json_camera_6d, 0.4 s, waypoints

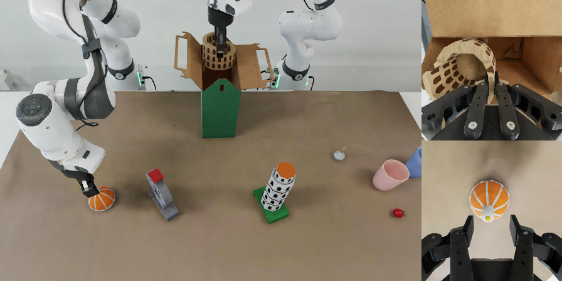R -350 133 833, -1 57 82, 48 72 -50, 51. L 29 -287 925, 0 58 81, 3 81 -58, 10. Camera 878, 2 -58 -81
{"right": {"position": [-0.350, 0.133, 0.833], "rotation": [0.878, -0.387, 0.281, 0.478, 0.724, -0.497], "gripper": 0.051}, "left": {"position": [0.029, -0.287, 0.925], "rotation": [1.000, -0.022, 0.018, 0.028, 0.814, -0.580], "gripper": 0.010}}

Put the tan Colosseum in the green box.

{"right": {"position": [-0.350, 0.133, 0.833], "rotation": [0.878, -0.386, 0.283, 0.478, 0.725, -0.497], "gripper": 0.050}, "left": {"position": [0.027, -0.206, 1.049], "rotation": [1.000, -0.025, 0.013, 0.028, 0.814, -0.581], "gripper": 0.000}}
